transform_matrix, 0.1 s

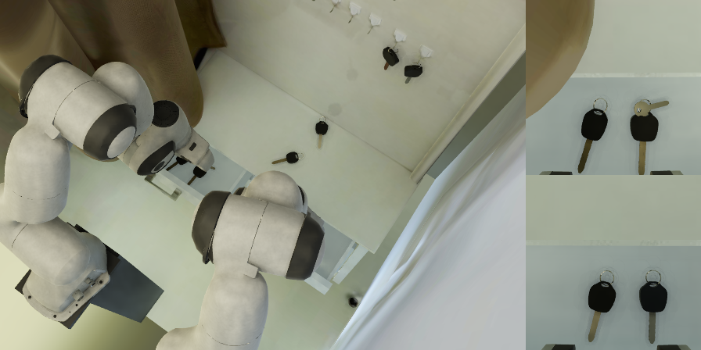R 378 -137 145, 3 0 -100, 1 -100 0, 43. L 380 198 146, 4 0 -100, 1 -100 1, 40. Camera 45 -295 1781, 24 16 -96, 57 -82 0
right matrix: 0.999 0.005 0.035 0.378 0.005 -1.000 0.001 -0.137 0.035 -0.001 -0.999 0.145; gripper: 0.043
left matrix: 0.999 0.006 0.038 0.380 0.006 -1.000 -0.005 0.198 0.038 0.005 -0.999 0.146; gripper: 0.040

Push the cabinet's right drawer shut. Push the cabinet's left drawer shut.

right matrix: 1.000 0.005 0.005 0.374 0.005 -1.000 0.000 -0.148 0.005 0.000 -1.000 0.176; gripper: 0.042
left matrix: 1.000 0.006 0.003 0.374 0.006 -1.000 -0.004 0.188 0.003 0.004 -1.000 0.176
